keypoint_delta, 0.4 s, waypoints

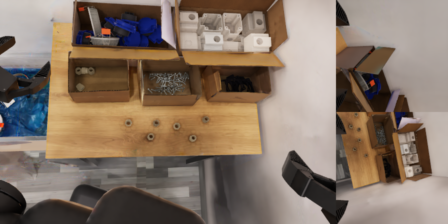R 299 427 35, 8 83 55, 99 1 -15, 94. L -205 691 305, 53 26 81, 83 2 -55, 94. Camera 865, 15 96 23, 99 -15 0

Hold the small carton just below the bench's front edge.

L500493496471515504555514464
